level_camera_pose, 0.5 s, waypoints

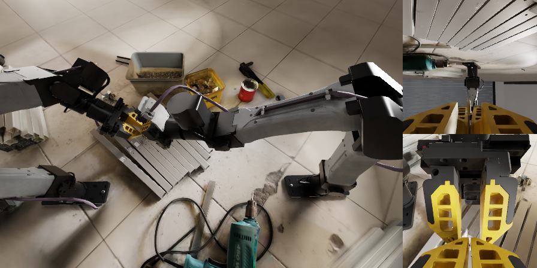R -161 397 227, -91 35 21, 23 1 97, 0. L -184 415 232, 79 58 -20, 24 1 97, 18. Camera 559, 1 88 47, 100 -1 0
R460599307409535521523501597000 L454604308579558480524501597018

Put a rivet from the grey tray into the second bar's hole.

R460599307409535522524500597000 L451604309579553470544486589019
